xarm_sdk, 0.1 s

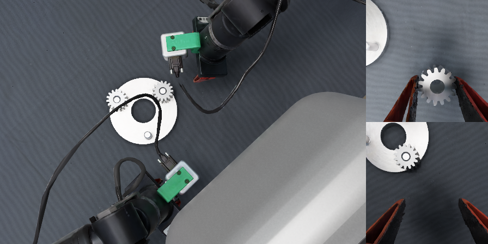R 357 -153 79, 21 26 -94, 78 -62 0, 66. L 218 65 67, -1 -34 -94, -100 2 0, 42. Camera 198 42 921, 11 -11 -99, -70 -71 0
right.set_servo_cartesian([357.1, -153.4, 79.1, -179.9, -19.5, 51.6])
right.set_gripper_position(620)
left.set_servo_cartesian([218.2, 65.2, 66.8, -180.0, -19.6, -91.1])
left.set_gripper_position(397)

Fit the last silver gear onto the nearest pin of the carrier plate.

right.set_servo_cartesian([351.7, -183.8, 86.0, -179.7, -19.9, 52.0])
left.set_servo_cartesian([245.9, 52.5, 70.9, -179.7, -20.0, -91.9])
left.set_gripper_position(0)
